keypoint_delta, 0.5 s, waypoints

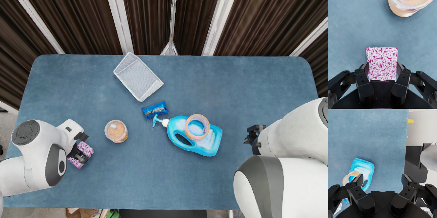R 227 579 76, -1 100 -3, -1 -3 -100, 85. L -357 806 128, -1 100 0, 81 1 -59, 59. Camera 874, -2 93 36, 100 2 0

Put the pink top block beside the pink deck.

L509489484497500504506501495
